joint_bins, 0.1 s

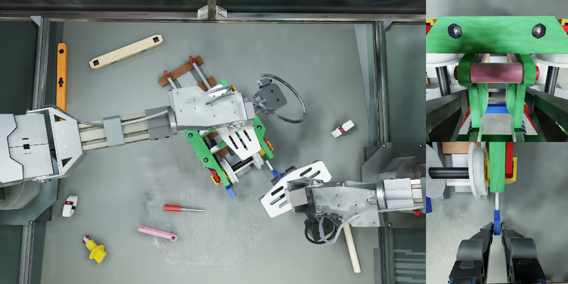R joints 5 -3 40 -12 49 -109, 10 -162 55, 14 8 -99, 53 -85 1, 9. L joints 14 35 -28 0 82 -20, 112 -32 102, 0 0 -100, -85 -53 0, 53. Camera -4 0 845, 13 -1 -99, 1 -100 1

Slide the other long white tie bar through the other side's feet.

127 129 127 128 128 127 25 128 128 128 128 128 128 175
